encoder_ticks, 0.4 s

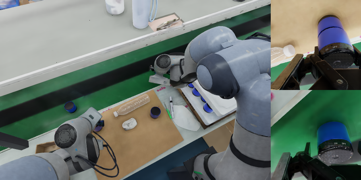R joints 3 33 -13 -118 -72 171 101, 638 -393 18, 39 -30 -87, 62 79 0, 88. L joints -6 3 -19 -160 -18 188 15, 450 137 94, 38 -15 -91, 35 93 0, 59. Camera 138 40 852, 45 -22 -87, -43 -90 0
2080,2425,1898,701,1231,3998,3198,88,1980,2084,1837,233,1846,4184,2214,59

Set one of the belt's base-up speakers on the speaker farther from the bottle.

2080,2425,1897,701,1231,3998,3198,88,1979,2104,1840,243,1848,4191,2219,19
